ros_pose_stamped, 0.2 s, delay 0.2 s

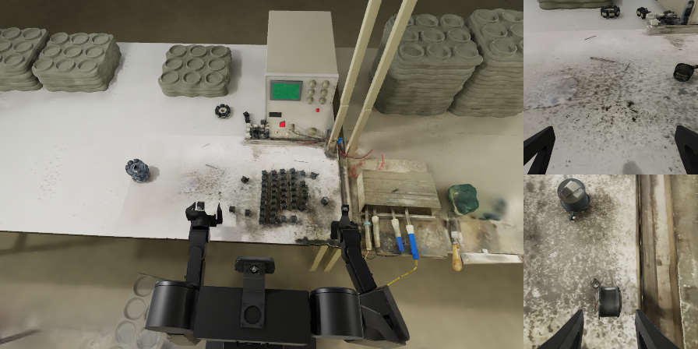R 390 -323 58, 58 0 -81, 0 -100 0, 40. L 453 233 93, 95 1 -32, 0 -100 -2, 99. Camera -95 -35 1268, 51 3 -86, 3 -100 -1
right_pose: {position: {x: 0.3905, y: -0.3233, z: 0.0580}, orientation: {x: 0.953, y: 0.002, z: 0.304, w: 0.001}}
right_gripper: {position: 0.0404}
left_pose: {position: {x: 0.4531, y: 0.2330, z: 0.0927}, orientation: {x: -0.814, y: 0.007, z: -0.581, w: 0.009}}
left_gripper: {position: 0.0989}

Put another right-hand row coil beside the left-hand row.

right_pose: {position: {x: 0.3999, y: -0.3212, z: 0.0290}, orientation: {x: 0.954, y: 0.004, z: 0.299, w: -0.001}}
right_gripper: {position: 0.0403}
